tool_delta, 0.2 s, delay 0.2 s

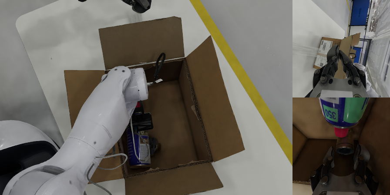R -51 978 344, 2 96 29, -99 7 -15, 61. L 1 828 546, 82 34 -45, 26 -94 -23, 0. Camera 1052, 0 95 31, 100 0 0

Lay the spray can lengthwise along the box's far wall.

R537493465495511503514 L500500500500500500500
